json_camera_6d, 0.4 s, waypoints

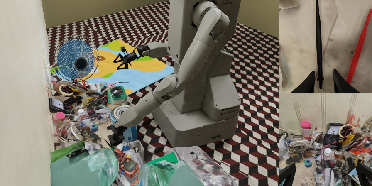R -161 -199 2124, -88 47 -5, -33 -54 77, 89. L -175 355 2036, -27 70 66, 83 -19 53, 27. Camera 1471, 0 -83 -56
{"right": {"position": [-0.161, -0.199, 2.124], "rotation": [-0.334, -0.695, -0.637, -0.334, -0.545, 0.769], "gripper": 0.089}, "left": {"position": [-0.175, 0.355, 2.036], "rotation": [-0.495, -0.691, 0.526, 0.827, -0.189, 0.530], "gripper": 0.027}}

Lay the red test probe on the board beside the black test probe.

{"right": {"position": [-0.162, -0.201, 2.123], "rotation": [-0.334, -0.695, -0.637, -0.334, -0.545, 0.769], "gripper": 0.089}, "left": {"position": [-0.151, 0.354, 2.012], "rotation": [-0.562, -0.605, 0.565, 0.822, -0.332, 0.462], "gripper": 0.037}}
